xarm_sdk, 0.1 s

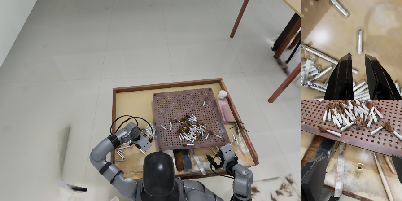R 169 -272 160, 73 33 -60, 41 -91 -1, 80. L 237 99 60, -15 -21 -97, -75 66 -3, 16. Camera -111 25 1011, 57 2 -82, 1 -100 -2
right.set_servo_cartesian([168.9, -272.1, 160.0, -179.0, -53.3, 23.4])
right.set_gripper_position(850)
left.set_servo_cartesian([236.8, 98.7, 60.1, -178.4, -15.0, -132.1])
left.set_gripper_position(168)

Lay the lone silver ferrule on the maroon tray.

right.set_servo_cartesian([168.9, -272.2, 160.0, -179.0, -53.3, 23.4])
left.set_servo_cartesian([231.3, 104.4, 49.4, -180.2, -15.3, -131.6])
left.set_gripper_position(174)
